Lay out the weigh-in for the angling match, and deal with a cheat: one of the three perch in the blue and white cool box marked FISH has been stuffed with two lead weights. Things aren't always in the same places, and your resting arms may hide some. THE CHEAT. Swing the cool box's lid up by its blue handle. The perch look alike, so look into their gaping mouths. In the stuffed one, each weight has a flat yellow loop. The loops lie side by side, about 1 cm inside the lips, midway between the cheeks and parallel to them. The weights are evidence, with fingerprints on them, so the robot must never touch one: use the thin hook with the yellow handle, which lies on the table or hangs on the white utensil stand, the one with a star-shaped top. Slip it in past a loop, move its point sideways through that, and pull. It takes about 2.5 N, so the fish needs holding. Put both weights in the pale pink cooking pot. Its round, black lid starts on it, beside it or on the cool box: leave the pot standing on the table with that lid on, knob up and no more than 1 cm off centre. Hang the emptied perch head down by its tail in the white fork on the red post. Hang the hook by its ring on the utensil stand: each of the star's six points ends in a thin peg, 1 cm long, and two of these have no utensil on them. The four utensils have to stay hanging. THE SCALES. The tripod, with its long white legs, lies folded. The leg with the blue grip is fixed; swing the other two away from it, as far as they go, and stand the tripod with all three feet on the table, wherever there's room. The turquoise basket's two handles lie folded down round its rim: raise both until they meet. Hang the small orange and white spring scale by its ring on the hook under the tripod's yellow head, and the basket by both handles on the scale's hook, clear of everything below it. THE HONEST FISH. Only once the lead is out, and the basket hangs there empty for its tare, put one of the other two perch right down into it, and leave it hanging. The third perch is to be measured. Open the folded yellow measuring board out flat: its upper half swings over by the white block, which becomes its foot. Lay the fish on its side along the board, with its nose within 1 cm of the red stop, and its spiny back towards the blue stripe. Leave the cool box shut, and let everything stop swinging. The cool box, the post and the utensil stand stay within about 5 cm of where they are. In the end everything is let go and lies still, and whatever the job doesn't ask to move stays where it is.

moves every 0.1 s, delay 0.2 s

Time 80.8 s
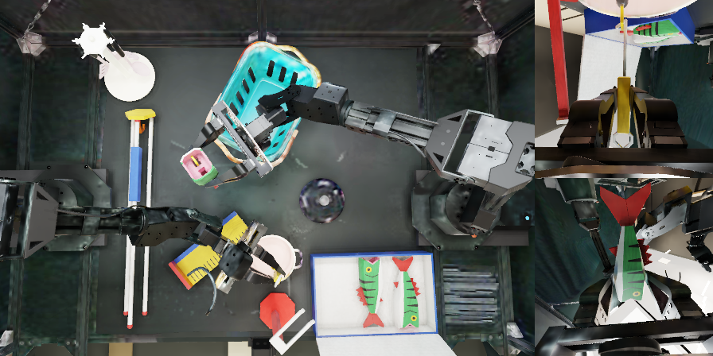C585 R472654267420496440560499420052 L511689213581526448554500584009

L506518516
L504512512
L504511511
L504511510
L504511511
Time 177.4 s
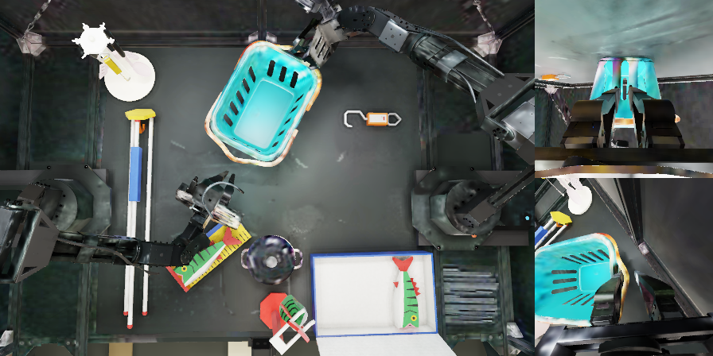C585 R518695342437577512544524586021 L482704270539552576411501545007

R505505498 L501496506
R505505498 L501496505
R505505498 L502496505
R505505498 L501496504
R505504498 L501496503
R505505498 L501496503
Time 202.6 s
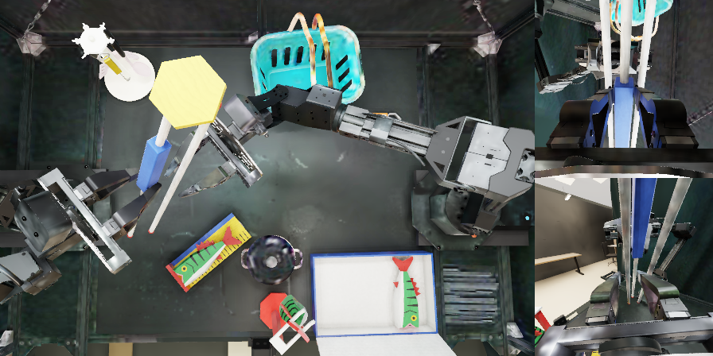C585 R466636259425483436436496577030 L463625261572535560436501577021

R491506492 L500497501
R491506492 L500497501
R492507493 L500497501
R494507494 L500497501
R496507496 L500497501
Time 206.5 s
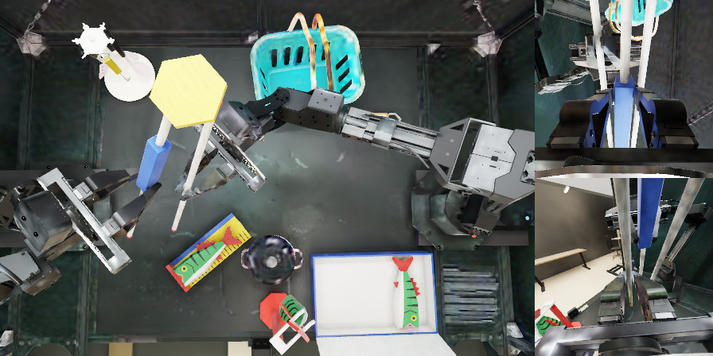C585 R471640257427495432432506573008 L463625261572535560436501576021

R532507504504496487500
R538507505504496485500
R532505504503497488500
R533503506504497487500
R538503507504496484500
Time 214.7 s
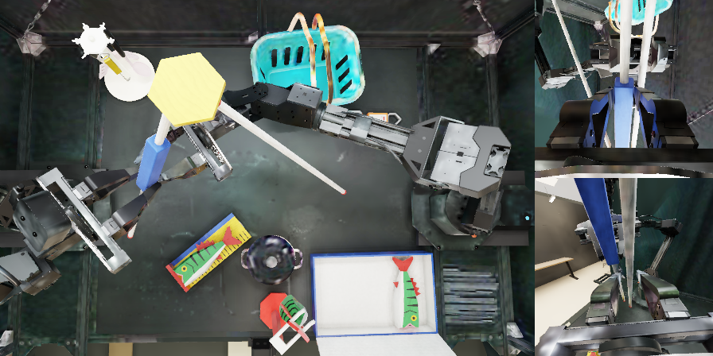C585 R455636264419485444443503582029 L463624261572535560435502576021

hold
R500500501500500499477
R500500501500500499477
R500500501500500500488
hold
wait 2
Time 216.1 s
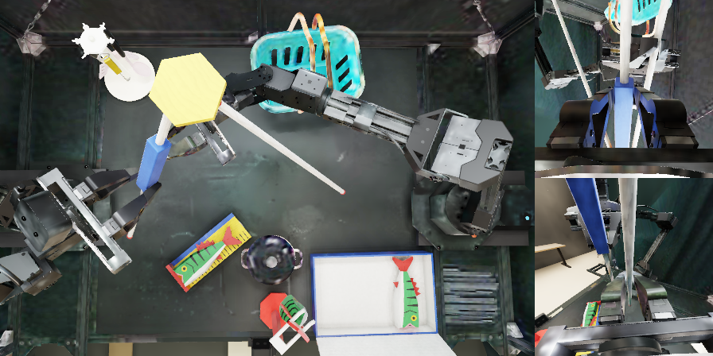C585 R457640274417500445445491583007 L463624261572535560435501576021

R511502539515506495500
R510500532512506497500
R512498535513506496500
R514495538516507496500
R512494532513506497500
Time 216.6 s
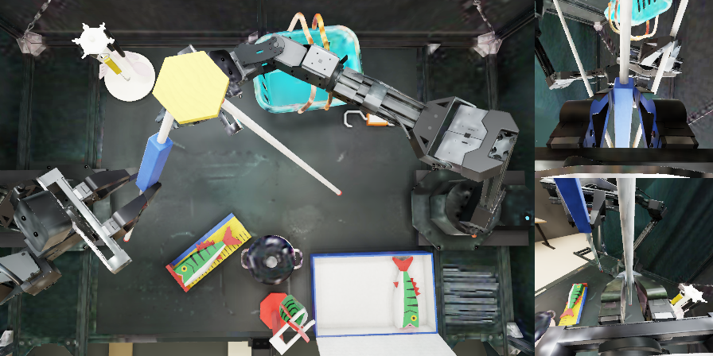C585 R460643287414515451449479583007 L463624261572535560435501576021

R513491534514506497500
R515487538515507496500
R514488531512506497500
R516485534513506497500
R518482538516507497500
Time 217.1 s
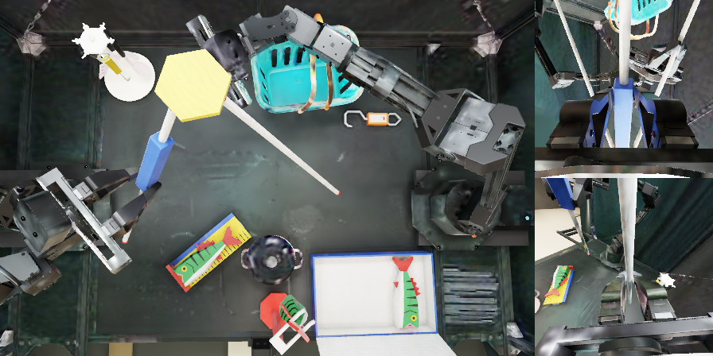C585 R464643300413529461452465581007 L463624261572535560435501576021

R515483531512506498500
R513483526510505499500
R514481524510505498500
R514480526511506498500
R514481527511506498500
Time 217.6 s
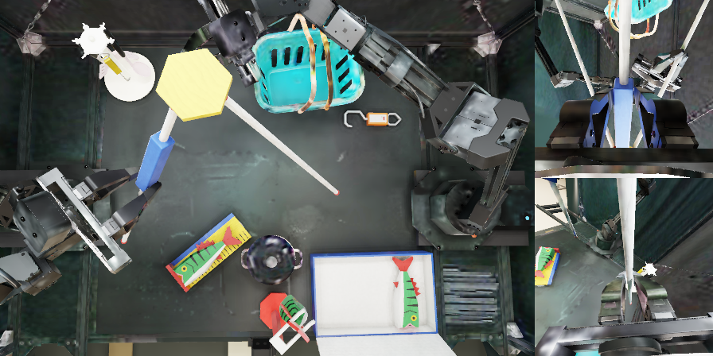C585 R468640311413540472454454576007 L463624261572534560436501576021

R510484518507504500500
R507489512503503501500
R506493511501503501500
R506493511501503501523
R506494511501503501523
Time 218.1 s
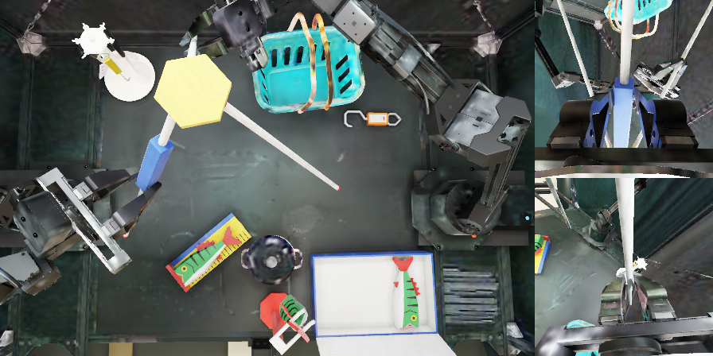C585 R470636315413544477455448572007 L463624261572534560436501576020

R505493509500503501515
R504494507
R503493505
R503493505
R503494505
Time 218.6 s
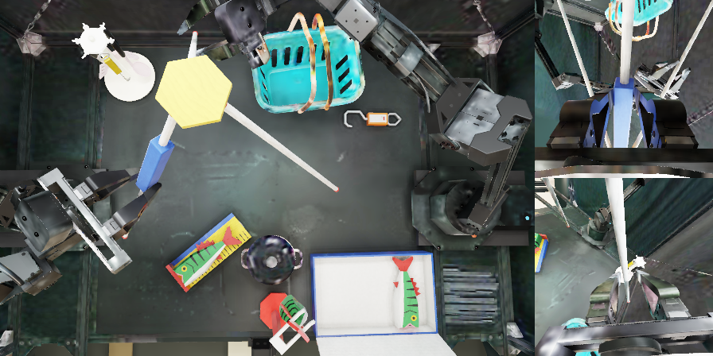C585 R471636316413544479455447572030 L463625261572535560436501576020

R509491506
R514490507
R517488507
R518485506
R516485504
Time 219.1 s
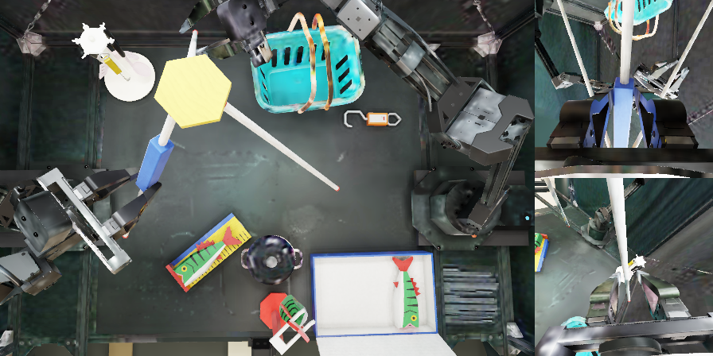C585 R472636317413545479455448573030 L463624261572535560435501576020

R514487504
R513488504
R513489504
R513488504
R510490503
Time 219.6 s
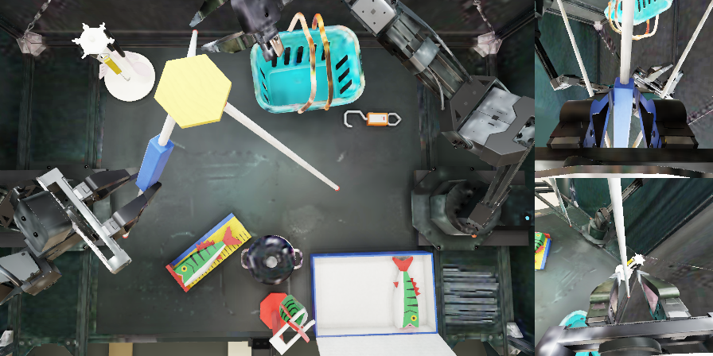C585 R477633318413545479456448573030 L463624261572535560435501576020

R508491502
R506493502
R506493502
R506492502
R506492502
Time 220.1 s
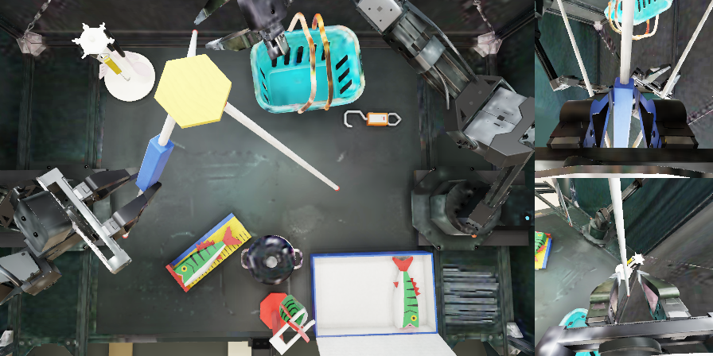C585 R478633319413545479456448573030 L463624261572535560435501576020

R505492503
R505492503
R505492503
R505492503
R505492503
R505493502
R504494502
R504495502
R504495502
R503495501
R504495501
R503496501
R503495501
R503495501
R503495501
R503496501
R503496501
R503495501
R503495501
R503495501
R507496503497508500526 L500515500499500499490
R511498505494515500526 L500529500498501498490
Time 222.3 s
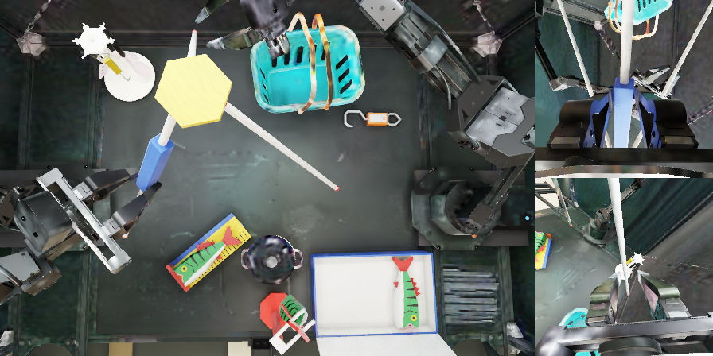C585 R478632319413544479456448573030 L463624261572535560435501576020

R513500507492519498515 L500540500499502498490
R512504505492520496500 L499543501500502498490
R511508504492519494500 L499543502500502498490
R509509501492518494500 L499543503500502498490
R510508500492518494500 L499544504499501498490
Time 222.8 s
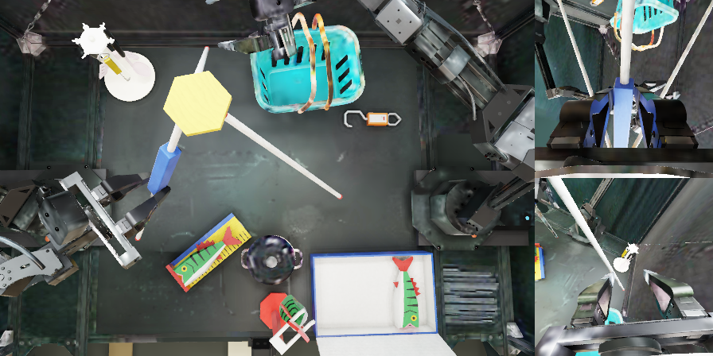C585 R484633323412547499477459588055 L463639260575533557438507578020

R510507501493519495500 L498544504499501499490
R510507501493519495500 L498532504
R509506501493518495500 L498521504
R510506501493518496500 L498513505
R511505501494519496500 L498512504
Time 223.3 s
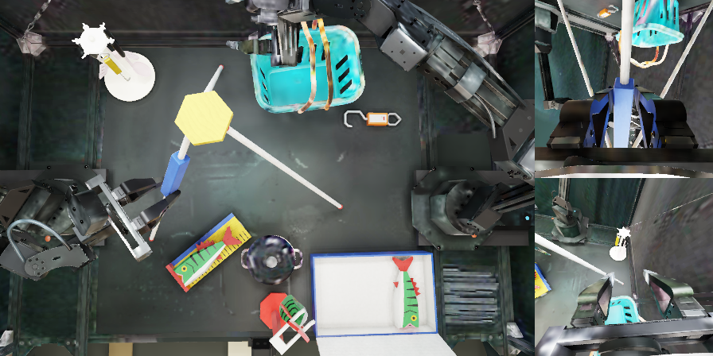C585 R489636325419556517502473596055 L463653260578532554440512579020

R511505501494519497500 L498513504
R510506501494518497500 L498513505
R511506502494518498500 L497512505
R512506501494519498500 L497509505
R513508502494519497500 L497508505
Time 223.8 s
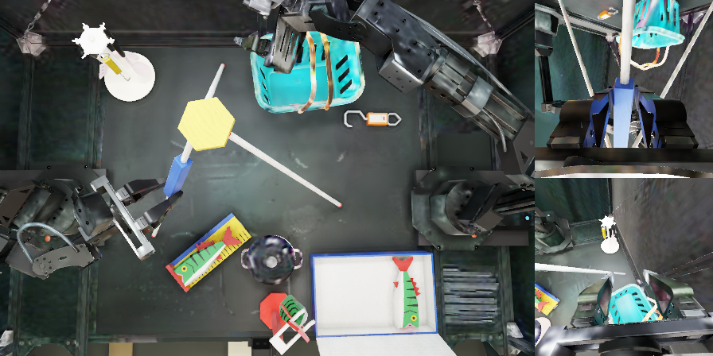C585 R494638326430562534532485594055 L464655260579531554441511580020

R513509501494518497500 L497508505500497502490
R514510502494518497500 L497508505500498502490
R515509502494519497500 L496508505
R516511502494519497500 L496508505500498502490
R517512502494519497500 L496507506500497502490
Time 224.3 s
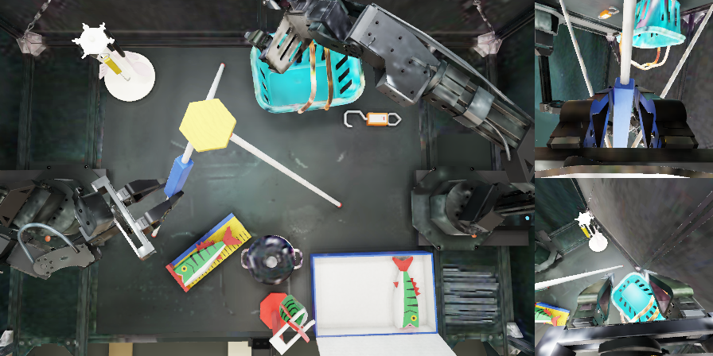C585 R501641328444569546560495580055 L464655259579530554441511580020

R519514502494519496500 L496508505500498502490
R519514502494519496500 L496508505
R521515502495519495500 L496508505500498502490
R521517501494518495500 L496507505500497502490
R523519500494518494500 L496507505500497502490
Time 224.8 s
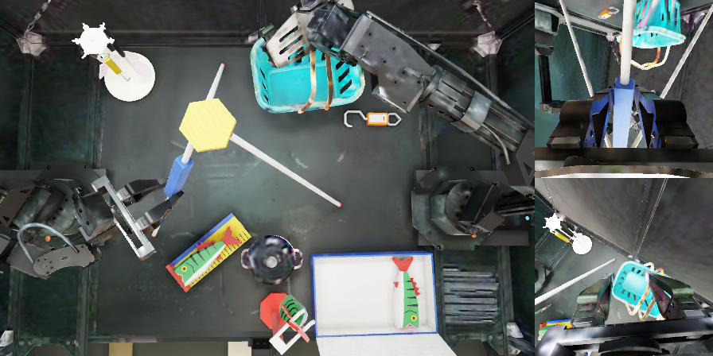C585 R509646330461576552581501559055 L464655259579530554441511580020

R523520501494519494500 L497508505
R523520501494518494500 L497508504
R520519500495515494500 L497508504
R517519502495512494500 L497508504
R511515503497507495500 L497508504
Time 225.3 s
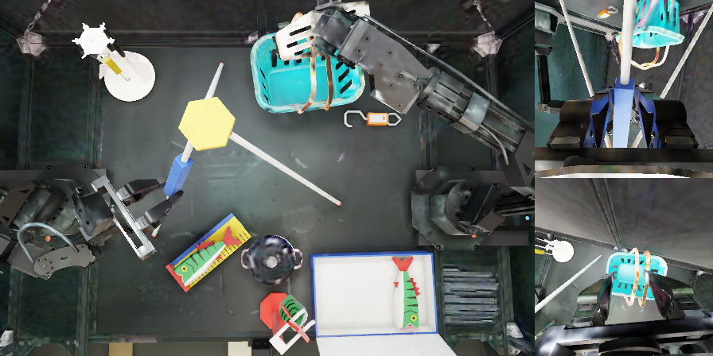C585 R520651329482583553595501530055 L464655260578530554441511580020

R509514504498506496500 L497508504
R509514505498507497500 L497508504
R510515506498507496500 L497507504
R511514506498507496500 L497507504
R510514506499506496500 L497507504
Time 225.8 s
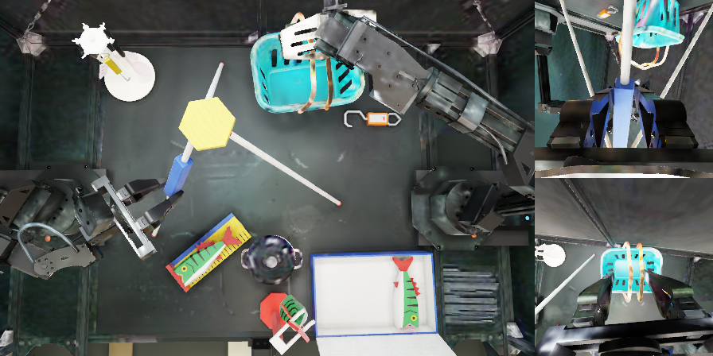C585 R524653329489586550598501520055 L464655260578530554441511580020

R510513506499506497500 L497507504
R509513506499505497500 L497507504
R507511505499504497500 L497506504
R504509504500502497500 L497506504
R502508504500501497500 L497506503
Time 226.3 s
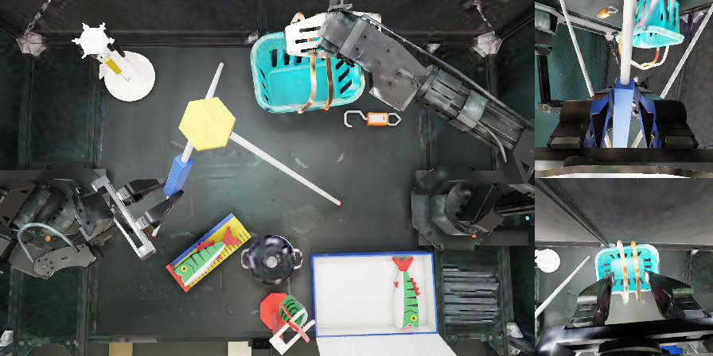C585 R527656329493587549599500513055 L464655260578530554440511580020

R502508505500501497500 L497506504
R502507505 L497506504
R502507505 L498506503
R501507505 L498505503
R501507505 L498506503
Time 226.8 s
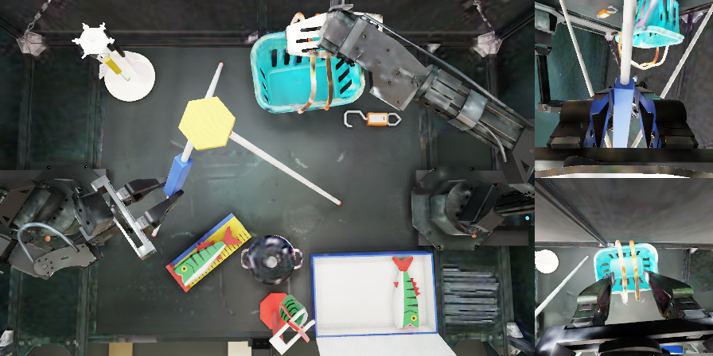C585 R527656329494587548599500512055 L464655260578530555440511579020

R501507505 L498506503
R501507505 L498506503
R501507505 L498506503
R501507505 L498506503
R501507505 L498506503
R501505504 L498506503
R501503503 L498506503
L498506503
L498506503
L498506503
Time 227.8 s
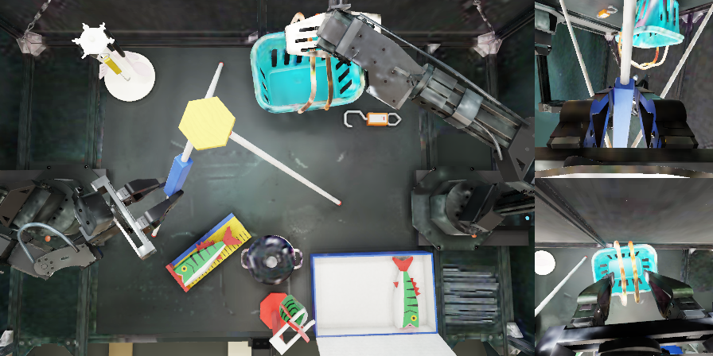C585 R527657330496587549599498511055 L464655260578530555440511579020

L498506503
L498506503500499502525
L498506503500499502525
L498504503500499501520
L500498500
L501497499
L501496499
